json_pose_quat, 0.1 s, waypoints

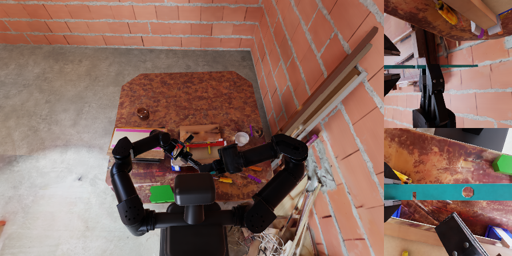R 273 -141 182, 10 11 -99, 96 24 13, 21. L 296 -47 184, -58 -79 -21, -18 -12 98, 24. Camera -90 4 1328, 49 -1 -87, -4 -100 -1
{"right": {"position": [0.273, -0.141, 0.182], "rotation": [0.009, 0.612, 0.787, 0.074], "gripper": 0.021}, "left": {"position": [0.296, -0.047, 0.184], "rotation": [0.605, 0.729, -0.269, -0.176], "gripper": 0.024}}

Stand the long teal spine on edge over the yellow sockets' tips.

{"right": {"position": [0.274, -0.141, 0.182], "rotation": [0.008, 0.611, 0.788, 0.073], "gripper": 0.000}, "left": {"position": [0.294, -0.048, 0.182], "rotation": [0.614, 0.725, -0.253, -0.183]}}
